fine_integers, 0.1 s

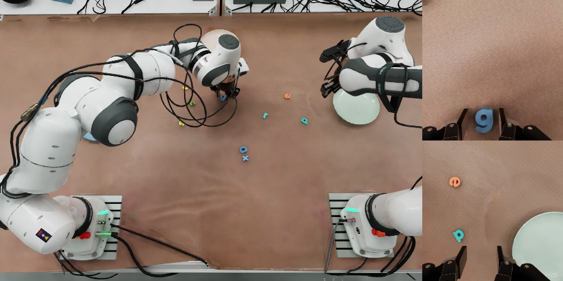R 442 -404 154, 0 1 -100, 41 -91 -1, 44. L 511 2 12, 0 1 -100, -42 -91 -1, 44. Camera -36 52 1027, 32 1 -95, -1 -100 -1
44206,-40420,15430,-30654,-6591,-11,4389,51072,198,1212,-30604,6777,83,4372

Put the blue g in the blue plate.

44188,-40427,15440,-30663,-6574,-27,4383,50890,340,1377,-30608,6744,128,4407
